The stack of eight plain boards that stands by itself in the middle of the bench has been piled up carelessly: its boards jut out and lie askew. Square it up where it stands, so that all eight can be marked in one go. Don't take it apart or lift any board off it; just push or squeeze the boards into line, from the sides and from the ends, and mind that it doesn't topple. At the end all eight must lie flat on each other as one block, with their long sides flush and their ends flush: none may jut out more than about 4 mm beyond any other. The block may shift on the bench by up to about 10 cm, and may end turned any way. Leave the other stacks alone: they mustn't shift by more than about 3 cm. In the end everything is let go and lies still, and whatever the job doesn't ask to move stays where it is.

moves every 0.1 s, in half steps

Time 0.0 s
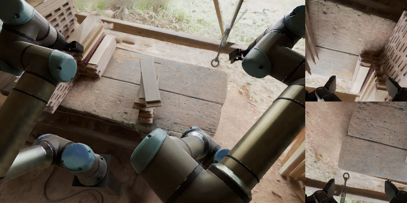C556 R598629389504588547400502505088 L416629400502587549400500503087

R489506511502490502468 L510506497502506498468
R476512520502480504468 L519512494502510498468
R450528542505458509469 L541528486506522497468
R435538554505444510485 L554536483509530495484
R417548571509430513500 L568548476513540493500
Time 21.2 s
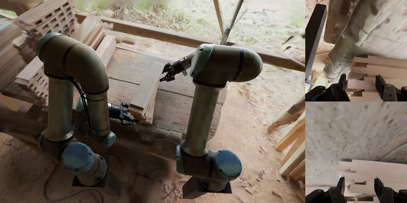C556 R515719449419557490512500401056 L484719373581558510488500599055

R480498522500490500500 L507496513500490500500
R480498522500490500500 L507496513500490500500
R487498513500494500500 L505496509500494500500
R494498503 L502496504
hold
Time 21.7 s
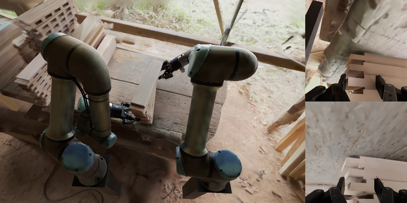C556 R512719452419557486516500401056 L485719374581557513484500599055

hold
hold
hold
R504520502500498500500 L496520498500498500500
R507540507500496500500 L493540493500496500500
R505556507 L494558495
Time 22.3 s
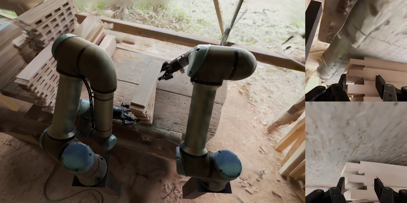C556 R512723453419557485518500402056 L484722374581557515482500598055

R502554504 L500556498
R498532502 L506534503
R494514501 L508514503
R492496501500496500500 L510496503498496500500
R492494503500494500500 L512494503500494500500
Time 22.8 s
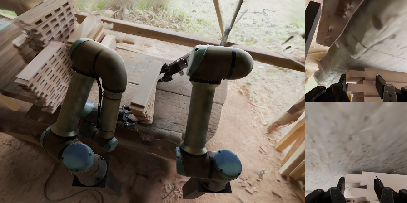C556 R511727453420557484519500402056 L486727375581557516481500598055

R494492503 L512490505
R496494502 L509492507
R498494500 L505492507
R498492500 L502492502
R498494500 L500494500
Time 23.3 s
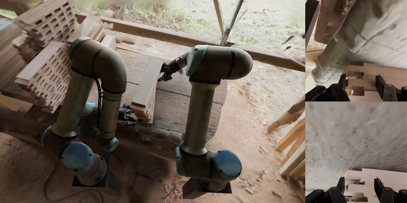C556 R511726453420557483521500402056 L487726376580557517479500598055

R500496502
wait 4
R498496502 L502500500
R496494504500498500500 L504498500498498502500
R496492504 L504496500
R498492504 L502494500
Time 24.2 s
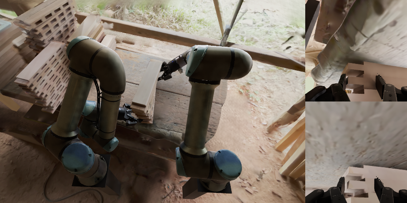C556 R510724454420557482522500402056 L487725376580558517478501598055

R508492501 L492488495
R516488501 L485484489
R512484501 L489482491
R502482502 L500484496
R494484501 L508484503
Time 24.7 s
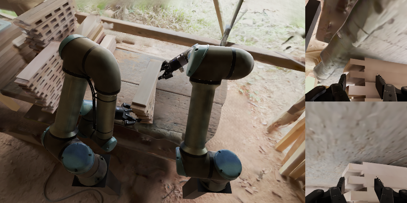C556 R512722454420557482522500402056 L486721375580558517478500598055

R492486501 L510486503
R492490501 L510490505
R492490501 L509492507
R496490502 L507492507
R498490500 L504490504
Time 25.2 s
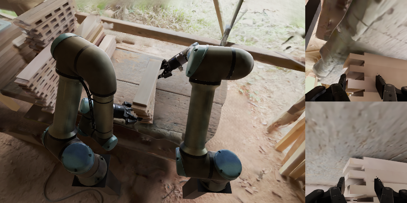C556 R510719454420557482522500402056 L487719376580558517478501598055

R506484499 L490484495
R514478497 L479478486
R512474499 L485474487
R504476500 L499476494
R494480501 L510482503
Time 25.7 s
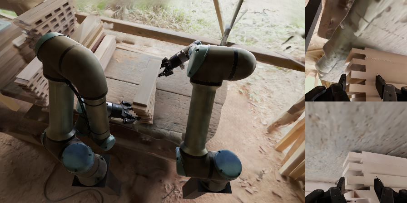C556 R511715454420557482522500402056 L485714374580558517478500598055

R492486501 L514488503
R492488501 L513490509
R494490501 L511490513
R496490500 L507490513
R498490500 L503490506
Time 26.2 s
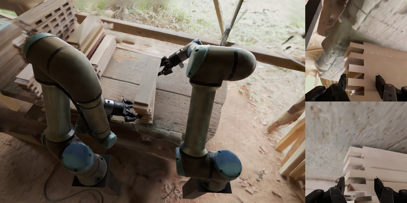C556 R510712454420557482522500402056 L487712376580558517478501598055

R510486499 L492486495
R520480500 L485480489
R516478501 L489478491
R504478500 L498478498
R494482501 L508482503
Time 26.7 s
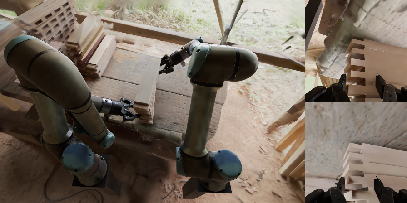C556 R512709454420557482522500402056 L486709375580558517478501598055

R490484501 L510486505
R490488501 L511490507
R490490501 L509492509
R496490502 L505490507
R498492500 L504490502
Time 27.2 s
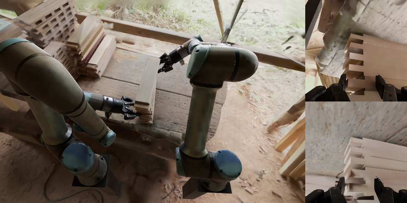C556 R510706455420557482522500402056 L487706376580558517478501598055

R508486497 L492484495
R516482495 L483480488
R514478497 L487478491
R504478500 L498478496
R496482502 L510482503
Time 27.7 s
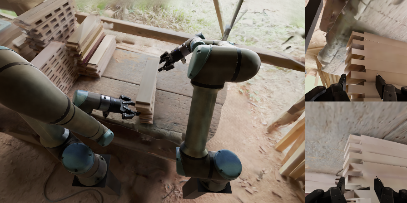C556 R512702454420557482522500402056 L485702374580558517478500598055

R492484501 L512484505
R492488501 L511492509
R490490501 L509492511
R494492499 L507492509
R498490500 L504490504
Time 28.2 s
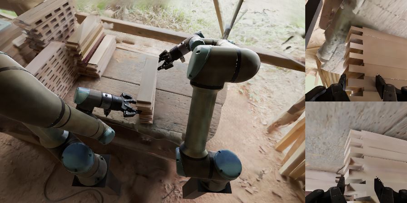C556 R510699454420557482522499402056 L487700376580558517478501598055

R508486499 L494484495
R516480499 L485480489
R512478499 L489478489
R504476500 L498478496
R496482500 L508482503
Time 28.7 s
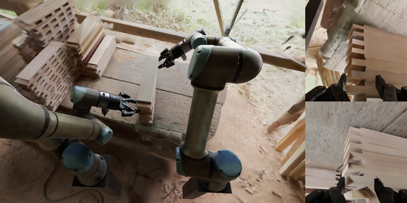C556 R512695454420557482522500402056 L486695374580558517478500598055

R494486501 L510486505
R492490501 L509490507
R492490501 L509490511
R496490500 L505490509
R498490500 L504492504
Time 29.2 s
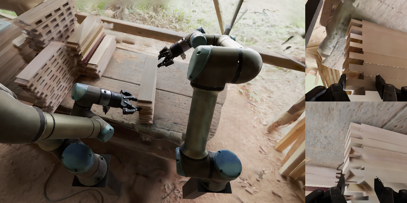C556 R510693454420557482522500402056 L487693376580558517478501598055

R508486499 L492486495
R516482499 L487482491
R514478499 L490476495
R504478500 L500478500
R496482502 L507482507
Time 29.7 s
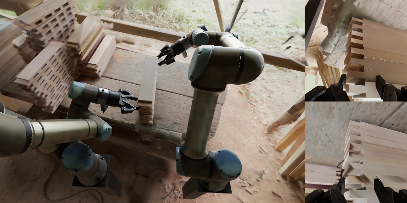C556 R512689454420557482522500402056 L486689375580558517478500598055

R492486501 L508486505
R492488501 L510490505
R492490499 L508490505
R496490500 L506490503
R498490500 L502490502
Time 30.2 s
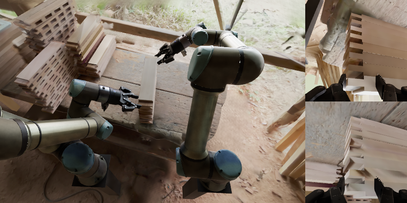C556 R510686454420557482522500402056 L487686376580558517478500598055

R500494500 L502494500
hold
hold
hold
hold
R514494503500500500532 L486494495500500500533
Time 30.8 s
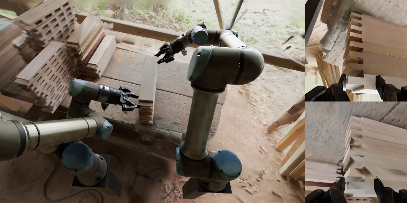C556 R510686454420557482522500402057 L487686376580558517478501598055

R528488506500500500532 L473488492500500500533
R557472511500500500531 L441472487500500500532
R573460511500500500518 L423460485500500500519
R584440506500500500506 L413438490502500498507
R580430499 L418428497
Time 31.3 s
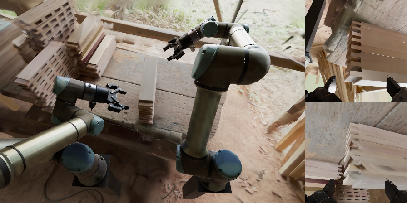C556 R524677456420557482522499402088 L473677373580558517479500598088

R563436496 L437436504
R547450494 L455448506
R521476494 L482474504
R510490497 L492488503
hold
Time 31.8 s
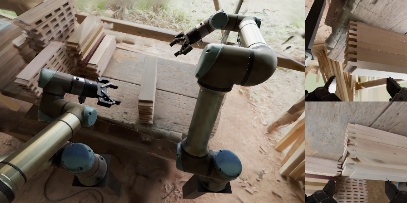C556 R531669455420557482522499402088 L466669374580557518479500598088

hold
hold
hold
hold
hold
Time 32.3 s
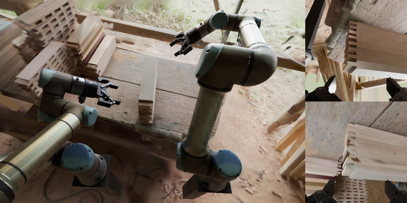C556 R531669455420557482522499402088 L466669374580557518478500598088

hold
hold
hold
hold
hold
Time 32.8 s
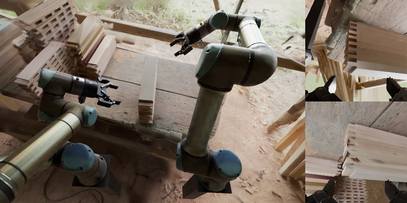C556 R531669455420557482522499402088 L466669374580557518478500598088

done
